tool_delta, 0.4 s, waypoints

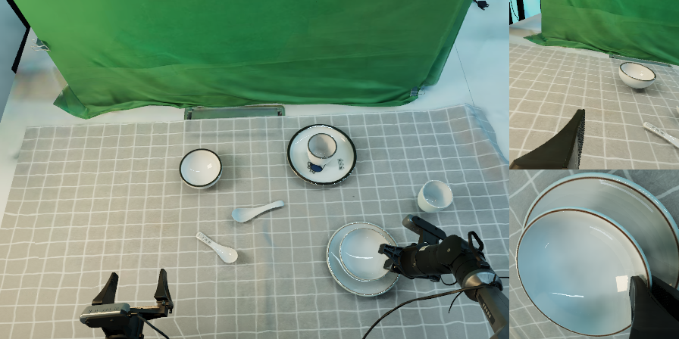R 296 925 201, -29 95 13, 87 31 -38, 5. L -258 820 154, -1 24 97, 99 -13 4, 99. Camera 971, -2 90 44, 100 2 0

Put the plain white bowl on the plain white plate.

R500501491499499500539 L510515507493488509466
